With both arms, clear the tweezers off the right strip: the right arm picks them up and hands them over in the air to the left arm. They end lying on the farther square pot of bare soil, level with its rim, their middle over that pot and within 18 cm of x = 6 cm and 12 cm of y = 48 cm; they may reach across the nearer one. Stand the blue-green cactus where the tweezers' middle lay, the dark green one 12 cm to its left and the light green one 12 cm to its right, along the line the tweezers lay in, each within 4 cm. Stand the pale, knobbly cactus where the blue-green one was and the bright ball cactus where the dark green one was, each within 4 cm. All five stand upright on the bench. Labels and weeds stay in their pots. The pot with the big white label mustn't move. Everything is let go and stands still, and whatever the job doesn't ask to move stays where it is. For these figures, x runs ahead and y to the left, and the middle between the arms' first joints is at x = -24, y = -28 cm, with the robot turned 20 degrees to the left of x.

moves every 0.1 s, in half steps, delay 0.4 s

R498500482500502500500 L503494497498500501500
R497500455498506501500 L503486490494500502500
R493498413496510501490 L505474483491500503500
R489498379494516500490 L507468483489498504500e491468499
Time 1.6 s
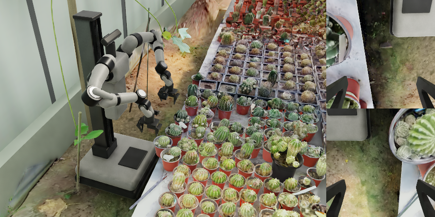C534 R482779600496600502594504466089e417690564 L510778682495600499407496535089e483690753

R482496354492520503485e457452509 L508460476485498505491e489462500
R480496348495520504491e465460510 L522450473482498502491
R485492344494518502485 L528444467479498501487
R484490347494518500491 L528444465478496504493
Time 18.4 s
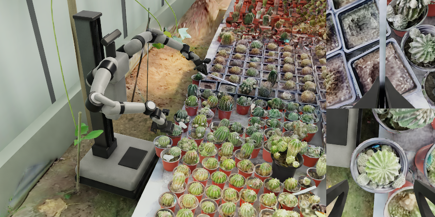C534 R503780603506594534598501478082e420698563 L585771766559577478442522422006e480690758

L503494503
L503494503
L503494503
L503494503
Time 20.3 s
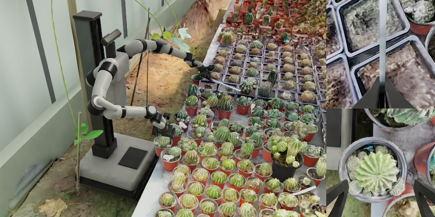C534 R505789603509594534597499475082e422704563 L594785770564575483443531424006e488706752

R494508506501500502460 L499512496
R493506505501500502471 L497506499
R497504503499500503481 L499502498
R497504503499500503482 L499504498
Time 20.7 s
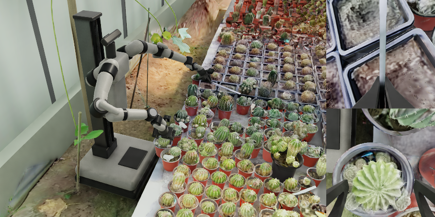C534 R505794605509594534597500475076e424708564 L595791770564575484444532424006e490712749

R495506504499500503482 L499504496
R495506504
R495504504
R499492504
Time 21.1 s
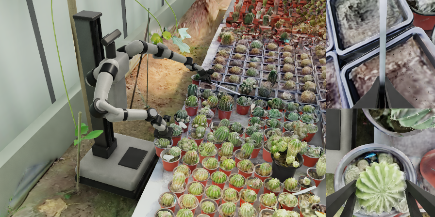C534 R505794606509594534597500474059e424708564 L595792770564575484444532424006e490712749

R503480508
R504472511
R506466511
R505470515
R504482511
R500490506
R500492506
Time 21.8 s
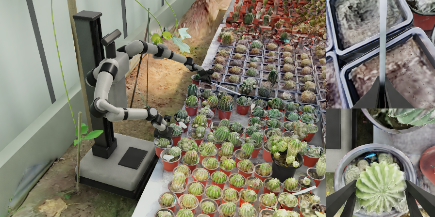C534 R505793605508594533596501473059e425707564 L595792770564575484444532424006e491712749

R501490508
R501490508
R502492506
R501496504
hold
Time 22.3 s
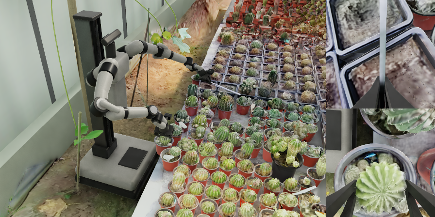C534 R506791606508594533596501473059e425706564 L595792770564575484444532424006e491712749

hold
R482496496 L498500501500500500525
R461496491500502500490 L498502501500500500525
R424500470500510500490 L500500500498500501521
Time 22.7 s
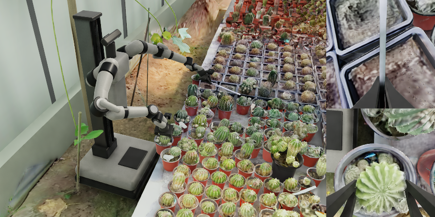C534 R506790607508594533596501474059e425706564 L595792770564575484444532424006e491712749

R398506447499518498490 L501500497
R391508415498528501490 L493484498500500500505
R402508391499534503490 L489464498500500500505
R432504367498536501490 L480428497502498499512
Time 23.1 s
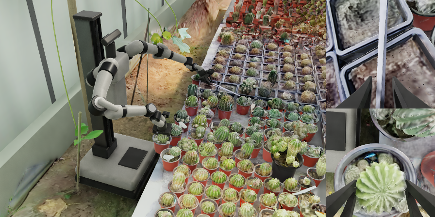C534 R501788607508594534596501473059e421702563 L595792770564575484444532424028e490712749

R447504357497536499490 L476398498503498497510
R463508348496536499490 L479390469504506505516
R475502346496536499490 L484398448507512513511
R484500347496536499490 L494412411506520517515
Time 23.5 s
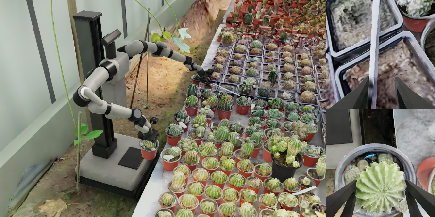C534 R483788592513593533590502457059e407689563 L592789767563575482443530424035e488708752

R484502353497534499490 L497426384505524521510
R483504355500534500490 L492444376506524523515
R485506357500534500490 L491454367504524522511
R490506365500530500490 L485474361504524522513
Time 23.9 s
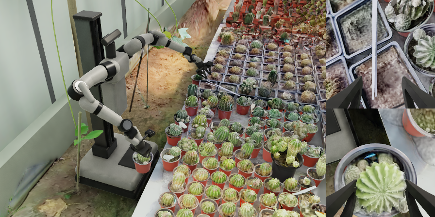C534 R477789563521594528577502436059e402683565 L588770760558580482438529427053e482691757

R494508381502528499490 L480486361505522520508
R494510400502524499490 L476500360505520520511
R491510410500522500490 L474506361502520518507
R494510428500514500490 L473518365502520518511
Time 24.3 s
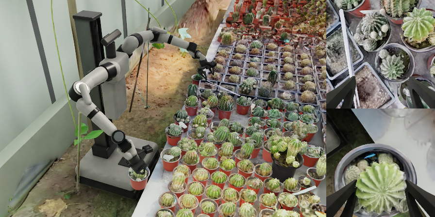C534 R473789533527594520559501419059e403685564 L586760737540589478423519439070e484686754

R495512438500510500490 L471526366504520518507
R495514444 L476548383503516516507
R493514445500504500490 L479562399502512512500
R495512462 L487576439503506508500
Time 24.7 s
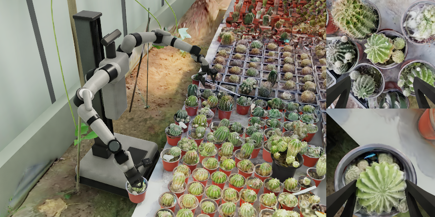C534 R473790514530594516545501411059e408693561 L581761711525594476414510449082e491688747

R496510478 L487586462502504506500
R496504489 L492570484
R497500491 L497546491
R495498491 L501520497
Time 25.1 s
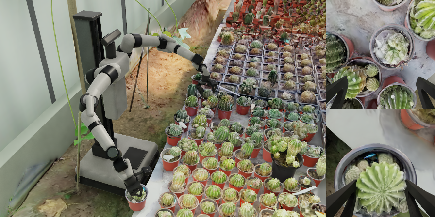C534 R473792504531594516542502409059e412700561 L577769687514596475408502460089e498693737

R495498491 L504506499
R493498492 L504500501
R493498492 L505500502
R495498491 L505500502
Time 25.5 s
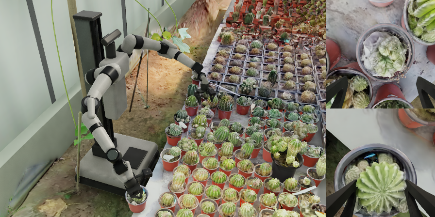C534 R473793502531594517542503409059e414703561 L574781685510597476408500460089e500700734

R495498493 L505500502
R499498496 L504500501
hold
hold
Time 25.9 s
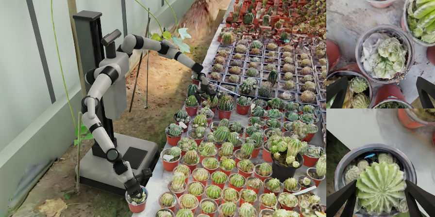C534 R473793502531594517542502409059e414703561 L574781684511596476408500460089e500700733

hold
hold
R503502497
R504504492
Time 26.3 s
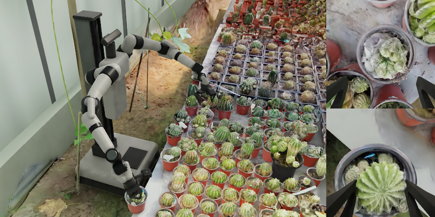C534 R473793501531594516541502409059e414703561 L575781685511597476408501460089e500700733

R506508494
R508512497
R507514502
R506512504
R502510506500500500516
R499508504500500500516
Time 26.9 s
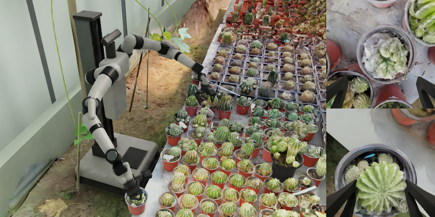C534 R473793499531594515541501409059e415704561 L575781684511597476408501460089e500700733

R498510507503500501514
R498512507
R500512506
R499508504
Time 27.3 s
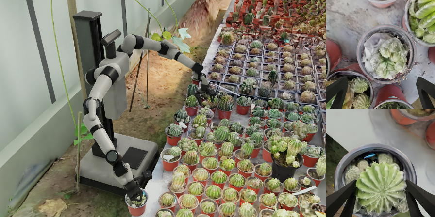C534 R473794499531594515541501409066e416706561 L575781685511597476408501460089e500700733

R497508503
R494488502
R491466499
R485434501
R481406494
R490412514498494501500
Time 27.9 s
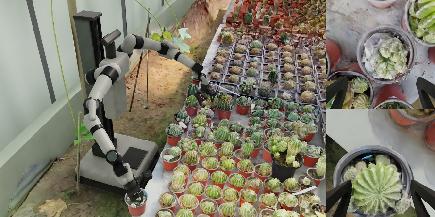C534 R474793499531594515541501409074e415705561 L575781685511597476408501460089e500700733

R501432538498486501500
R522468579501474502500
R538488601501468502500
R548496617500462500505
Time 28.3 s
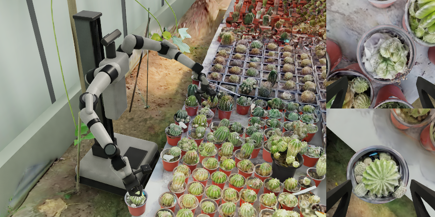C534 R472781499531594515542501409074e412697561 L575781684511597476408501460089e500700733

R546496617498462501505
R547492615497464499505
R549492614497464499500
R548496619498464501500
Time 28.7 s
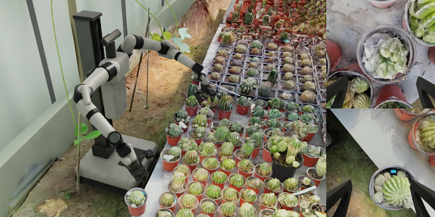C534 R478775516527594522559502419074e407687562 L575781684511597476408501460089e500700733

R549498621498464501500
R554498627502462499500
R552500628503460501500
R549500627501460504506
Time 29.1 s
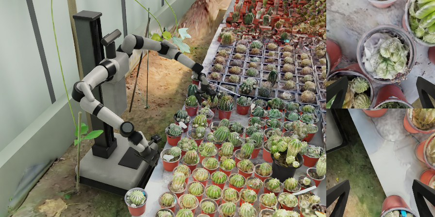C534 R488773540521594528578501437080e406684563 L575781685511597476408501460089e500700733

R551500631501460502506
R551500632503460501506
R549500631503462501500
R549502631501462502500
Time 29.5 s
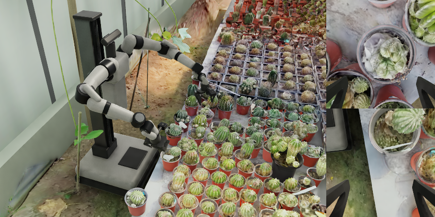C534 R498772563514594531592500460081e410687563 L575781685511597476408501460089e500700733

R550502635501460502500
R549512633501462502500
R550520629503464501500
R539530605501472502500
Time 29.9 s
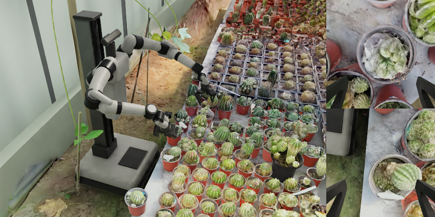C534 R509772587506594534599500485087e421695563 L575781684511597476408501460089e500700733

R532530590501478502500
R518524564501486502500
R511518543501490502500
R503512520499494503500
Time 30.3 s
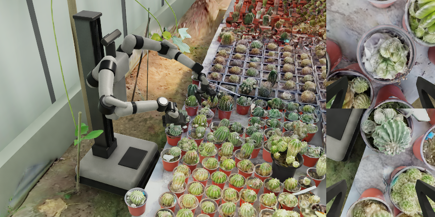C534 R519774612497594535600499510087e435705566 L575781684511597476408501460089e500700733

R496510506
R492508501
R493508498
R493506498
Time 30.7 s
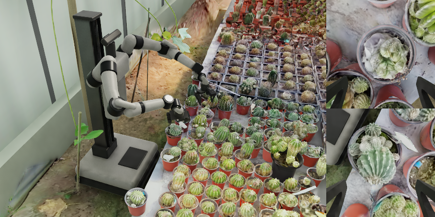C534 R524777624495594535598498519087e444710571 L575781684511597476408501460089e500700733

R493506498
R496506499
R497504499
hold
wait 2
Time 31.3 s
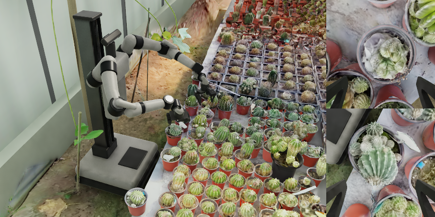C534 R524778624494594534598499519087e444711571 L575781684511597476408501460089e500700733

R496516508 L500518494501504502500
R495532515 L502536487501508502500
R493548522 L500554477501508502500
R497554522 L497568473499508503500
R502546518 L496564478499506503500
R502538516 L497554484
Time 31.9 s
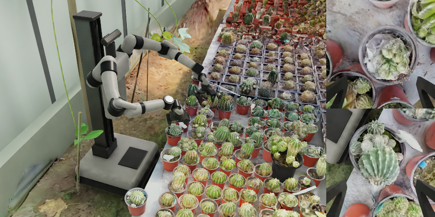C534 R523780624493594533598500520087e445711571 L576783684512597477408502461089e501702732

R504524511 L500532487
R505514509 L500520489
R508506504501502497461 L501510496498500501469
R507502502501502497461 L500504500500498500469
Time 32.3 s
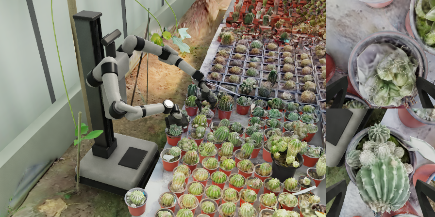C534 R521790628492594533598501520087e446716573 L576795681510597477406501466089e502708727

R506500500501502497474 L503500501500498500476
R504500501501502497480 L503500501500498500477
R504500501501502497481 L502500499500500500477
R504500501501502497481
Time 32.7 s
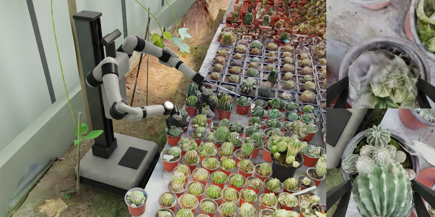C534 R521792629492594534598501520072e446718574 L576798679509597476406500466082e503710725

R501488502 L504486501
R496474501 L509474501
R495466504 L511468500
R493460505 L516458498
R504464501 L518464496
R506474500 L514474497
R506484500 L508484499
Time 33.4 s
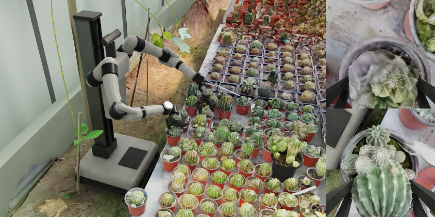C534 R519792629492594534598502519068e445718574 L576798679508597476406499466082e503710725

R505484502 L508486499
R505484502 L508486497
R505484502 L508486497
R506488500 L508486497
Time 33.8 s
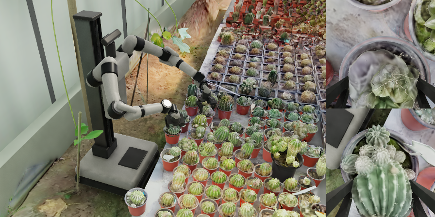C534 R518789629492594534598501519068e444716572 L577795679508597477406499466082e503708725

R506492498 L506488498
R504494499 L504494499
R502496499
hold
hold
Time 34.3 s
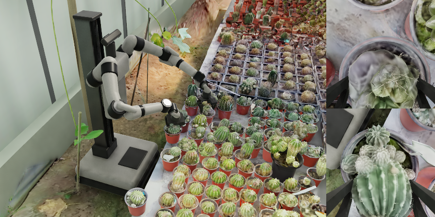C534 R519788629493594534598501519068e444715572 L577794679508597477406500466082e503708725

hold
R490498489 L500482500
R477498478500504500490 L500462500
R456498458500510500490 L501426496
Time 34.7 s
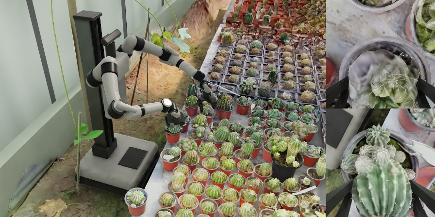C534 R519787629493594534598500519068e444715572 L578793679508597477406500466082e503707725

R439502441498516501490 L501404496
R418508425498530501490 L499392498
R405512419499540503490 L500388500
R399514413499546503490 L487394492
R400514410499548503490 L476398481
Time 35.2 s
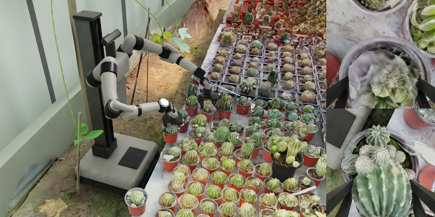C534 R514785625494593535599500516068e438711569 L578784679508597477406500465082e503703726

R405510406499548503490 L449418457500512500490
R407510406499548503490 L429436443500522500490
R415510399499548503490 L404468426498528501490
R423508398499548503490 L395492420501528502490
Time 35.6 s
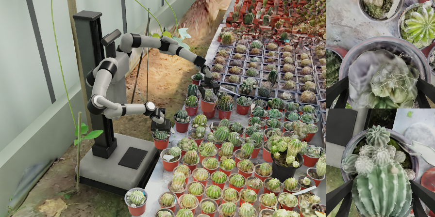C534 R497785610504593536599500489068e420700563 L577763678509597477406501465082e501692729

R440508390498550501490 L390506418501528502490
R450508382498550501490 L390508418501528502490
R466510374498550501490 L391504414500528500490
R477508375498550501490 L388506410500528500490
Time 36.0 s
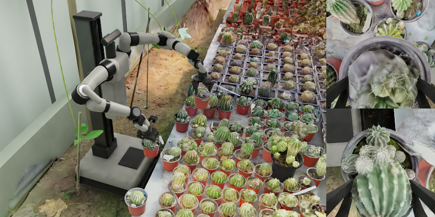C534 R482786592514594533590502457068e405686564 L563751665506597475402501479082e499685731

R491506380497548499490 L390516412500532500490
R500502381497548497490 L394528417501534502490
R504506390497544499490 L413554435501522502490
R503510401496538501490 L435570449500512500490
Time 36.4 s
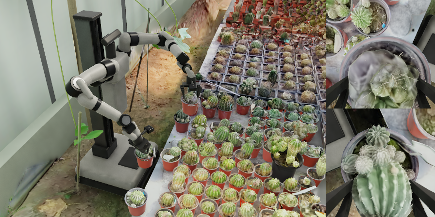C534 R474787570522594527571503429068e399679566 L542751649501597475400501497082e499685729

R505512424498530501490 L459604474
R504512435498524501490 L473628490
R503512442498516501490 L487626498
R501512442498510501490 L492614501
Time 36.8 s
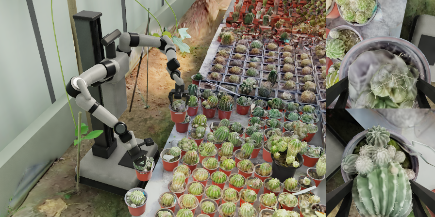C534 R474787548530594517545502411068e400680566 L525756634498597474401502514082e503691722

R502512451498508501490 L492588494
R501514455498506501490 L489576493
R499510468 L485556495
R496508478 L488540496
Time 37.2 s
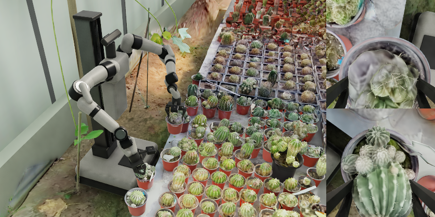C534 R476788536532594513532502405068e403684564 L522778633497597476401500515082e504703719

R496506489 L490520497
R498502488 L490512497
R499500490 L490508497
R499500490 L490510497
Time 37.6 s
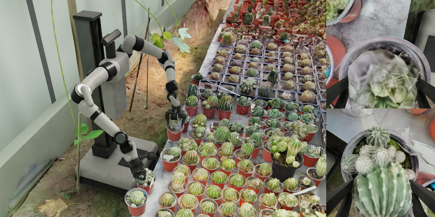C534 R477790530532594511528502404068e405687563 L521790633496597476401500516082e503710718

R497500491 L490508497
R497500491 L490508497
R497500492 L491506499
R496500495 L496504499
hold
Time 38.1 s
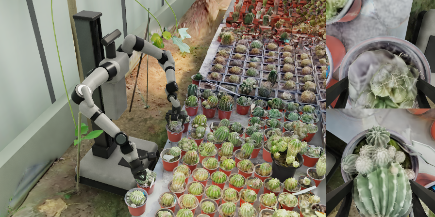C534 R477790529532594512529502404068e406688563 L521792633497597476401500515082e503711718

hold
hold
hold
R502504493 L499508496
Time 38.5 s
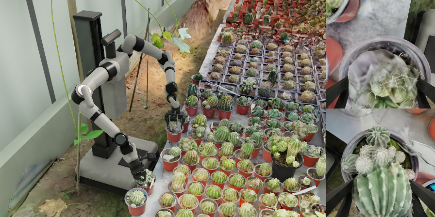C534 R477790529532594511529502404068e406688563 L520792633496597476401500516082e503712717

R504508488 L500516494
R508512487 L497524492
R511512494 L499526496
R508512499 L499524498
R506512500 L499520498
R503512503500500500516 L500510500500500500514
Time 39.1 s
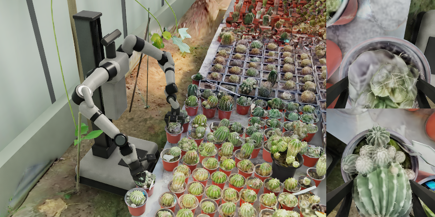C534 R476791526532594510528501404068e406688563 L520794631496597475401500516082e503713717

R504510505500500500516 L499506498500500500510
R504510505500500500514 L500504500500500500509
R498514505 L501506504
R496514506 L501506508
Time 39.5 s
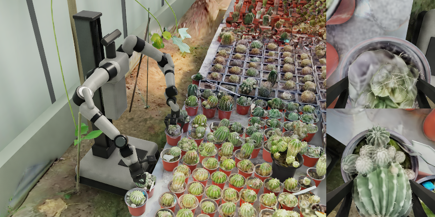C534 R477792525532594511528502404069e407690562 L520798631496597475401500516082e503715716

R496510506 L501506508
R495508504 L500504506
R492486503 L501484508
R487466500 L501462510
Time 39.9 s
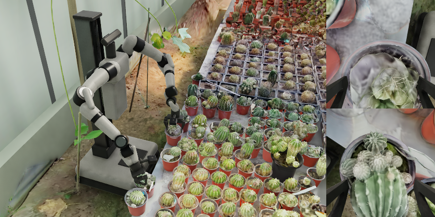C534 R478791524533594511529501404082e407690562 L520798630496597474401501517089e503715715

R483436506 L503422514
R482410502 L505388513
R495420529501490502500 L524386532498502501500
R508442552501480502500 L540402552500504500500
R526474591501468504500 L565430581502504499500
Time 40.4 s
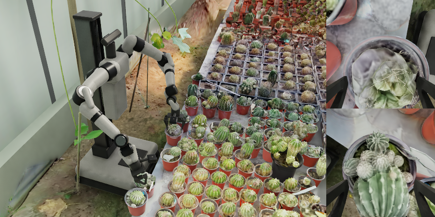C534 R478789525533594510529500404082e406688563 L520794631496597475401501516089e503712717

R538492614501464504500 L580446593499506498500
R545500628501460504500 L590456604501508497500
R551498632501458502500 L593462613502506499500
R555496631501458502500 L591464614502506499500
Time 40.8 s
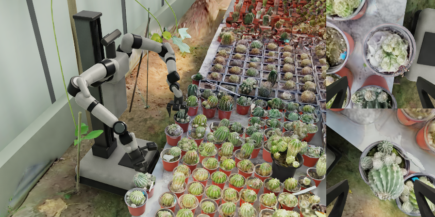C534 R479774531532594511538498407082e401679566 L526775638495597475402500518089e502698724

R552498630501460504500 L588466611502506499500
R551500632501460504500 L591468608502504499500
R552498634501458504500 L591472606502504499500
R549498633501458504500 L578484593
